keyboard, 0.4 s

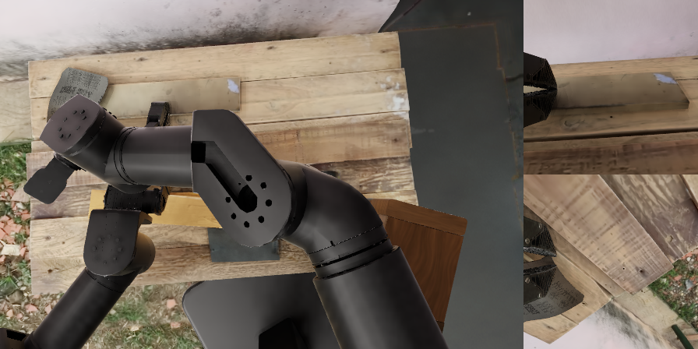R -393 719 144, -50 84 19, -66 -52 54, 11. L -219 731 211, 4 54 84, -2 84 -53, 0. Camera 758, 0 100 8, 100 0 0

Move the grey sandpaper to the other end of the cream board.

R> a5 r28 w5 x11
